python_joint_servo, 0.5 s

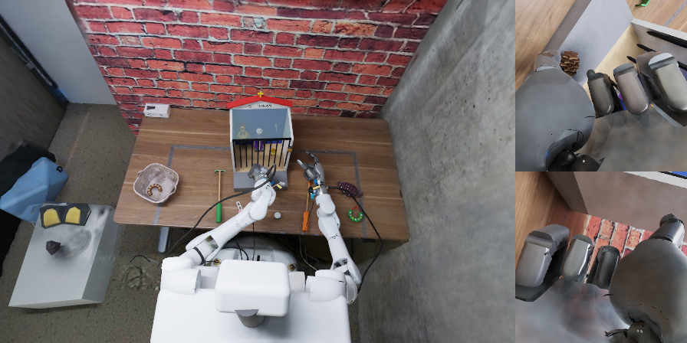R joints -48 -30 -21 -73 35 14 -5, 671 -205 141, 57 81 15, -75 44 48, 94, tips -33 -105 249, -34 -216 249, -3 -137 150, 18 -140 143, 34 -152 127. L joints 33 6 51 -99 108 31 -63, 548 0 105, 3 27 -96, 98 19 8, 48, tips -49 137 239, -49 194 239, -19 146 142, 0 151 132, 19 159 122. Camera -95 -1 1457, 46 1 -89, 6 -100 2
right.servo_j([-0.843, -0.516, -0.375, -1.271, 0.605, 0.245, -0.093])
right.gripper.move(0.094)
right.move_thumb(-0.033, -0.105, 0.249)
right.move_index(-0.034, -0.216, 0.249)
right.move_middle(-0.003, -0.137, 0.150)
right.move_ring(0.018, -0.140, 0.143)
right.move_little(0.034, -0.152, 0.127)
left.servo_j([0.580, 0.111, 0.893, -1.722, 1.880, 0.549, -1.091])
left.gripper.move(0.048)
left.move_thumb(-0.049, 0.137, 0.239)
left.move_index(-0.049, 0.194, 0.239)
left.move_middle(-0.019, 0.146, 0.142)
left.move_ring(0.000, 0.151, 0.132)
left.move_little(0.019, 0.159, 0.122)

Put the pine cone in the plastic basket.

left.servo_j([0.530, -0.097, 0.883, -1.383, 1.995, 0.761, -1.095])
left.gripper.move(0.051)
left.move_index(-0.049, 0.193, 0.239)
